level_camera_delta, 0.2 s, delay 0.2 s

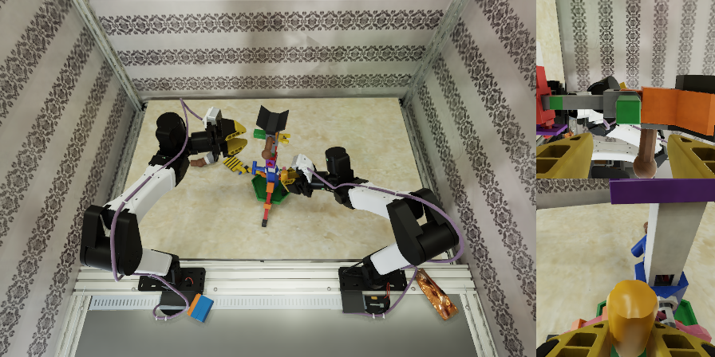R 39 821 454, -90 35 24, 27 2 96, 21. L -87 641 486, 99 1 16, 1 -100 -1, 49. Camera 966, -2 87 49, 100 2 0

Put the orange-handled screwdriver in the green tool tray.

R500514499499501500479 L500500500500500500501
